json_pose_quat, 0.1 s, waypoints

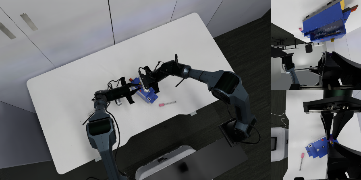R 392 -8 170, 12 45 -88, 99 -2 12, 15. L 393 25 162, 0 -89 -45, 99 -6 11, 14. Camera 132 192 1229, 23 -13 -96, -43 -90 2
{"right": {"position": [0.392, -0.008, 0.170], "rotation": [0.122, -0.682, -0.690, -0.209], "gripper": 0.015}, "left": {"position": [0.393, 0.025, 0.162], "rotation": [0.393, 0.641, 0.562, -0.346], "gripper": 0.014}}

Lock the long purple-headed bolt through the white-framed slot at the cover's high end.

{"right": {"position": [0.390, -0.019, 0.188], "rotation": [0.122, -0.683, -0.689, -0.209], "gripper": 0.017}, "left": {"position": [0.394, 0.026, 0.163], "rotation": [0.392, 0.640, 0.565, -0.343], "gripper": 0.000}}
